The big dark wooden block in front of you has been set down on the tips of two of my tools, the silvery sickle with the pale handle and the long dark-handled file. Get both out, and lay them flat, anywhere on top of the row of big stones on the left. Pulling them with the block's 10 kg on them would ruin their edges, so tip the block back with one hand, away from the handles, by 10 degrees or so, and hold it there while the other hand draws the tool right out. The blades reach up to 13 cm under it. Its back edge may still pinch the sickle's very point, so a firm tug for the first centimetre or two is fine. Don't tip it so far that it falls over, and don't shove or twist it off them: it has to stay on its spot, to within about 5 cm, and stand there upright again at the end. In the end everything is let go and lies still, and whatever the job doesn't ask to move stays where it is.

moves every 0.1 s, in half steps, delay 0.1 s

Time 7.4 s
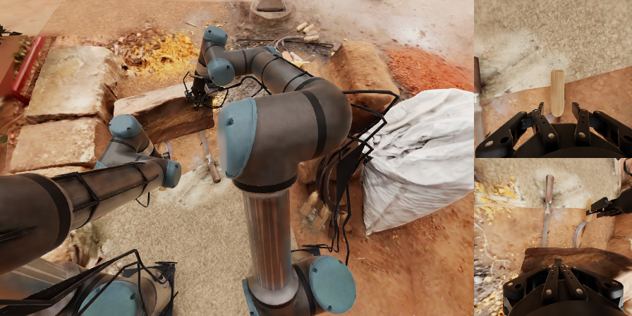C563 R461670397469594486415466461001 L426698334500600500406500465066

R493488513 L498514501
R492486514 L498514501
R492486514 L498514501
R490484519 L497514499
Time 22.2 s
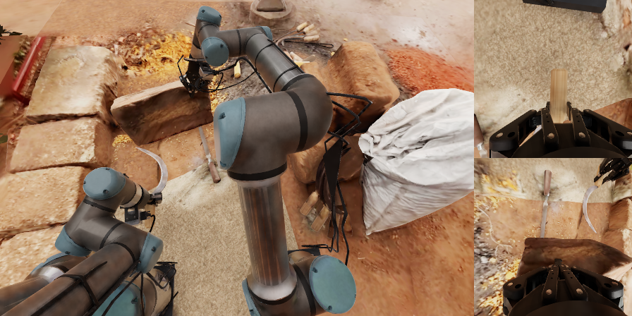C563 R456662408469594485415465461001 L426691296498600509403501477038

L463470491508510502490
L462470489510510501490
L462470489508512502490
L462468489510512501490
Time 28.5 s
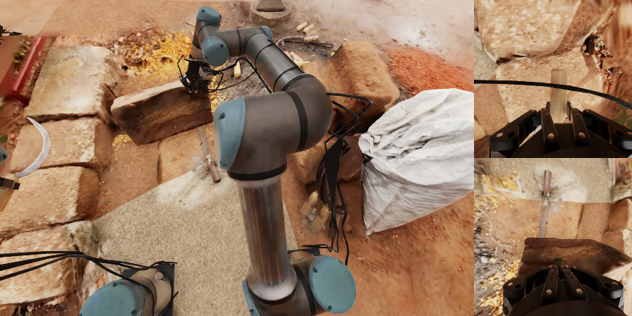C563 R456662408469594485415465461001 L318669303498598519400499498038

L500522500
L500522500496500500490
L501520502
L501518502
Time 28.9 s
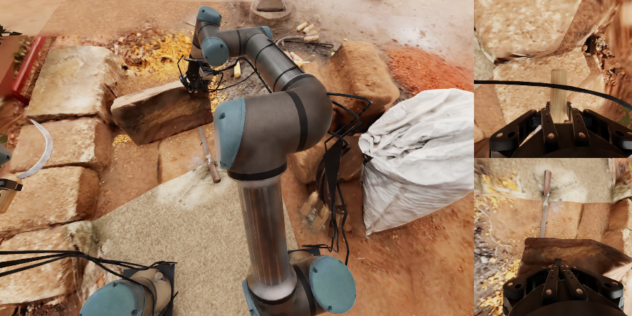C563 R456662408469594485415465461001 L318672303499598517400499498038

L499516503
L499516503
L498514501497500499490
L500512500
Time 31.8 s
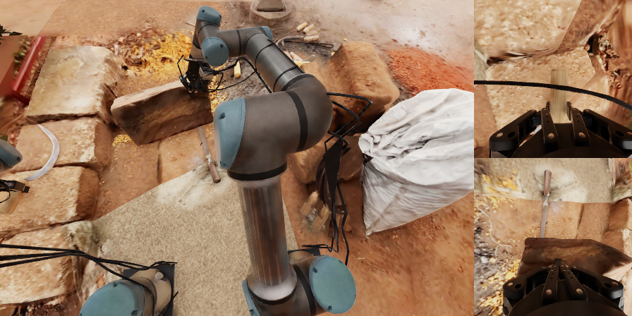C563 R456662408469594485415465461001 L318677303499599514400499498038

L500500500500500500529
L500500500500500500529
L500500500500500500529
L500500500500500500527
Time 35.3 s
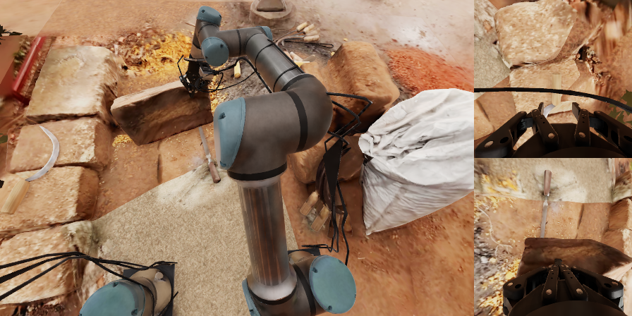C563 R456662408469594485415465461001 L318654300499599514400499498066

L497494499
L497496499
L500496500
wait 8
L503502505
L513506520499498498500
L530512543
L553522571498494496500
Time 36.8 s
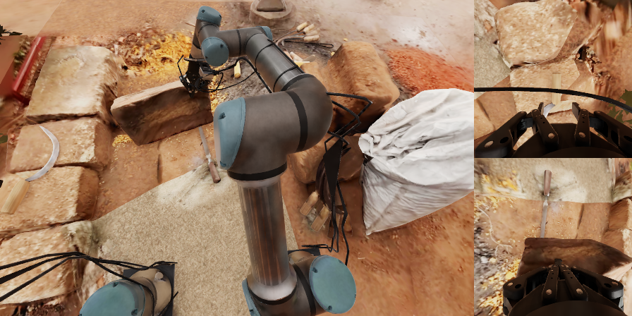C563 R456662408469594485415465461001 L319653301499599514400499498066

L579532598495492496500
L607540624494490494500
L634548645494490494500
L663554659493488492500
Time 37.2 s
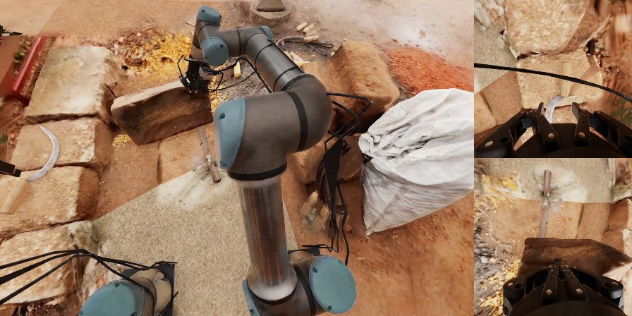C563 R456662408469594485415465461001 L329657313500599513400501494066

L693560668492486493500
L655548629494488494500
L677552627493488495500
L701556625493486495500
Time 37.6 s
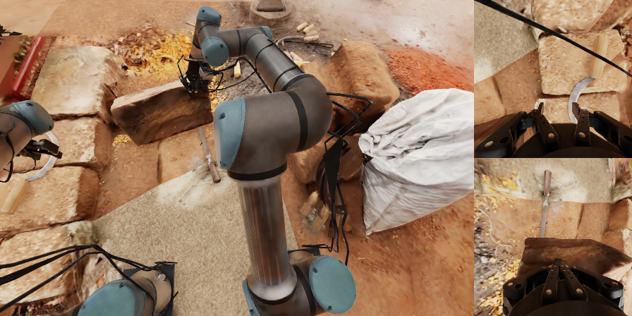C563 R456662408469594485415465461001 L349663332503599511401504489066

L738564630491484496500
L695552601492488498500
L717556593492486498500
L737558582492486498500
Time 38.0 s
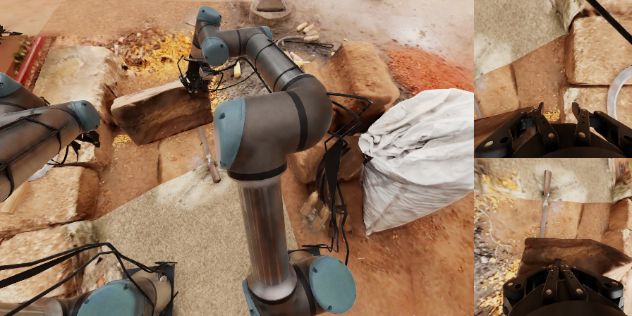C563 R456662408469594485415465461001 L374669346504600508402505483066

L691546562493488499500
L719552553493488499500
L738556543494486501500
L768562531492484502500
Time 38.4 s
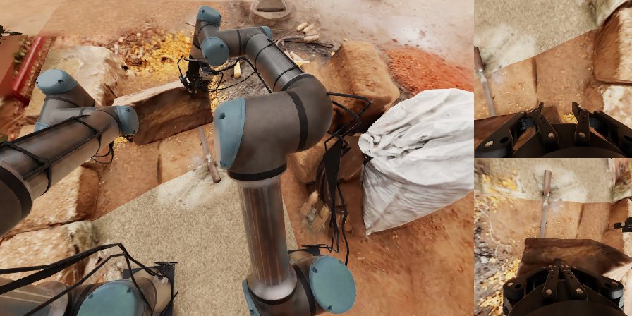C563 R456662408469594485415465461001 L400675354504600505403505478066

L716550519494488501500
L721550504494486501500
L724550489495486503500
L735552476495486503500
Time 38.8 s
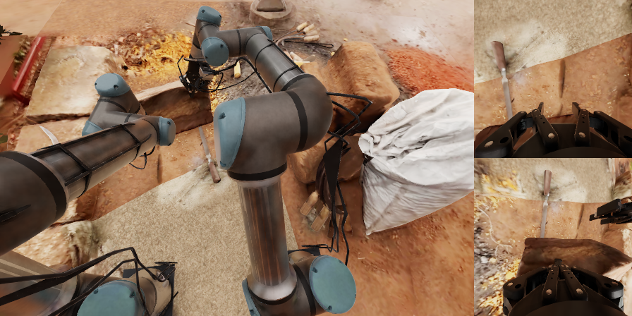C563 R456662408469594485415465461001 L429681357504600503404504472066

L739554462494486506500
L729552452496486505500
L706548444496486505500
L680542442497488504500
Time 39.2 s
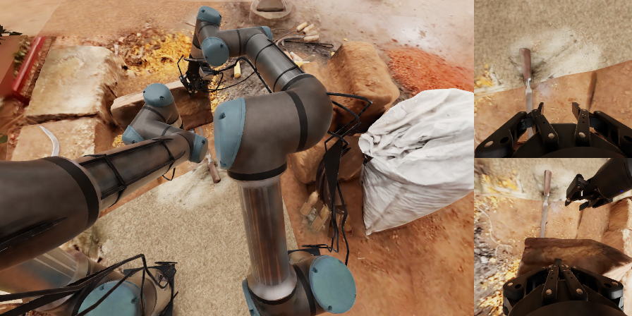C563 R456662408469594485415465461001 L457687352502600501406502466066

L650536445497490504500
L619528451497492504500
L584522463499494503500
L553514476
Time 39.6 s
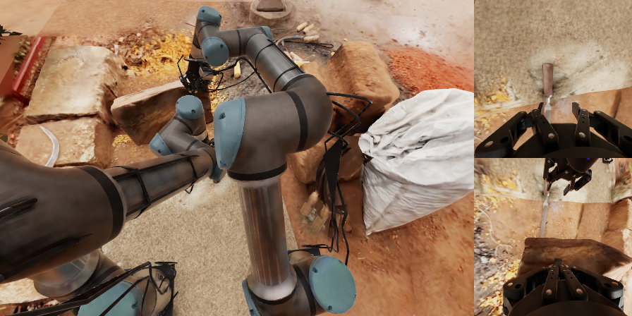C563 R456662408469594485415465461001 L475691346501600500407500462066

L529510486
L514506492
L507504496
L504504498
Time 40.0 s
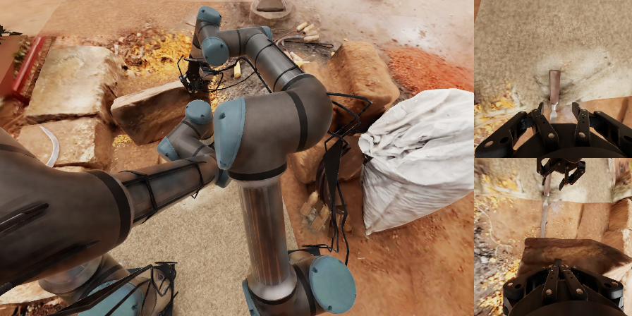C563 R456662408469594485415465461001 L478692345500600500408500461066

hold
hold
hold
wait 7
L500508500500500500488
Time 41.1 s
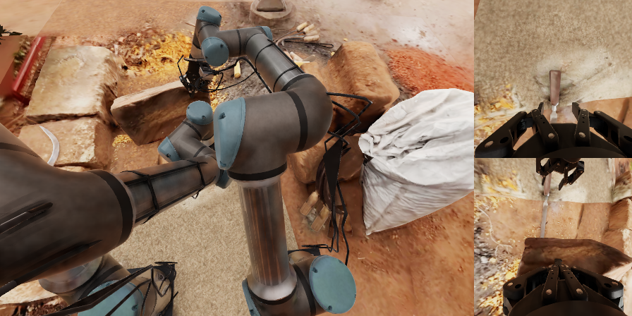C563 R456662408469594485415465461001 L479692344500600500408500461066

L502516499500500500488
L503524501500500500488
L503528501
L503528501500500500495
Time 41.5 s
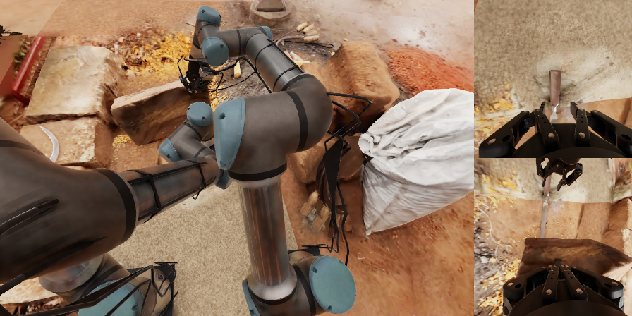C563 R456662408469594485415465461001 L479694344500600500408500461054

L503526501
L503524501
L503522501
L503520501
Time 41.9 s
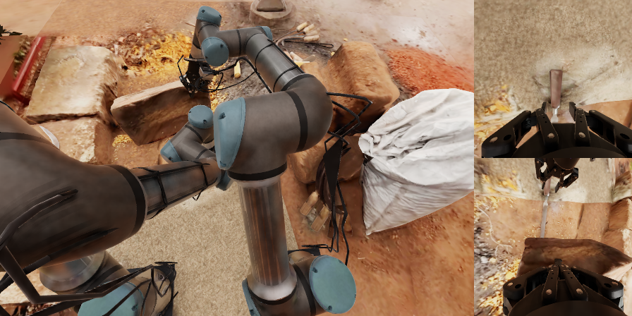C563 R456662408469594485415465461001 L479697345500600500408500461054

L503518501
L503516501
L503514501
L503514501
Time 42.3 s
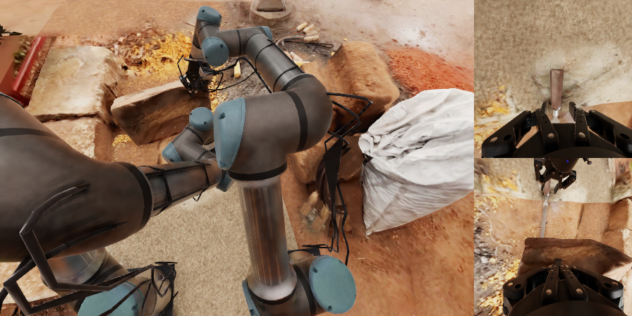C563 R456662408469594485415465461001 L479699345500600500408500461054

L502512499
L500510500
L500510500
L500508500
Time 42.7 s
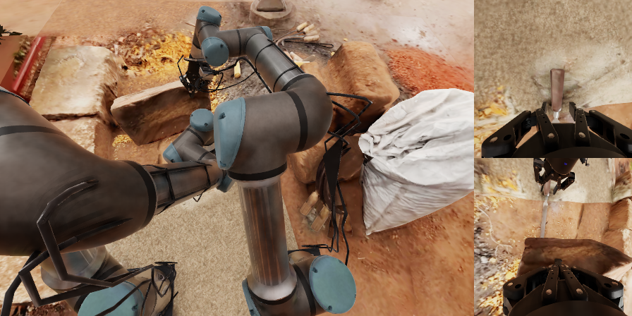C563 R456662408469594485415465461001 L480701345500600500408500461054

L501508502
L501508502
L503508501
L503508501
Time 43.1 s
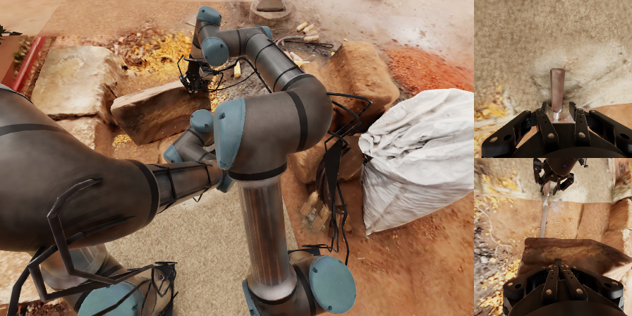C563 R456662408469594485415465461001 L480702345500600500408500461054

L503508501
L503508501
L500508500
L500508500
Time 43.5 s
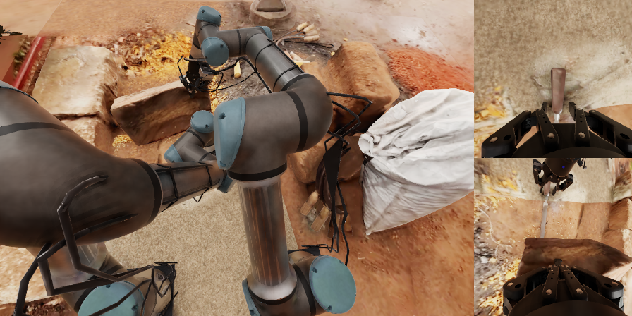C563 R456662408469594485415465461001 L480703345500600500408500461054

L500506500
hold
hold
hold
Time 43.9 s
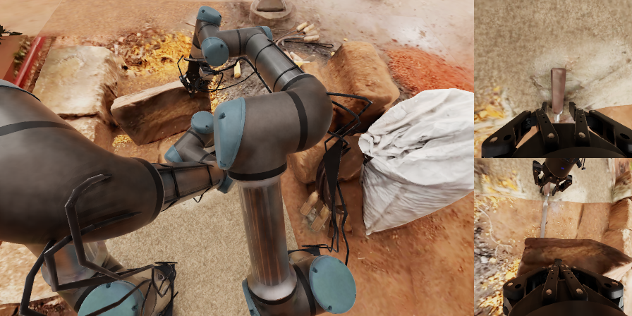C563 R456662408469594485415465461001 L480704345500600500408500461054

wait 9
L500500500500500500460
L500500500500500500460
L500500500500500500460
hold
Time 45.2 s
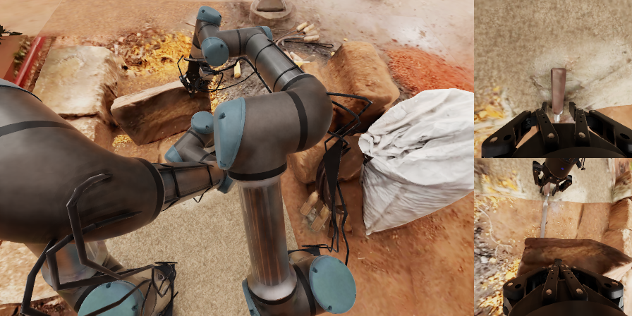C563 R456662408469594485415465461001 L480704345500600500408500461044

L500500500500500500460
L500500500500500500471
L500500500500500500478
L500500500500500500478
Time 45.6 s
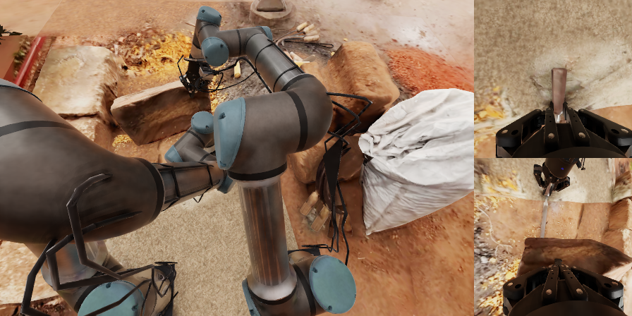C563 R456662408469594485415465461001 L480704345500600500408500461022

L500500500500500500478
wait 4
L505498488
L508496477
L514494467
L516492459
L518492458
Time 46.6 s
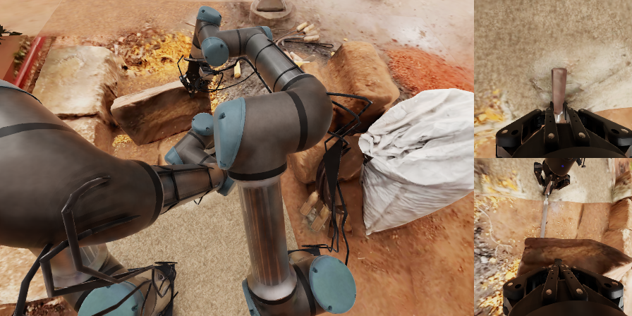C563 R456662408469594485415465461001 L481704342500600500408499461022

L519490455
L519492455
L516492462
L516492462
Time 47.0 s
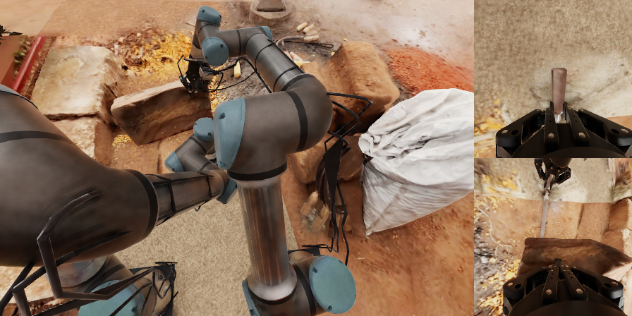C563 R456662408469594485415465461001 L483703336500600500408499461022

L516492462
L517492461
L518492458
L520492457
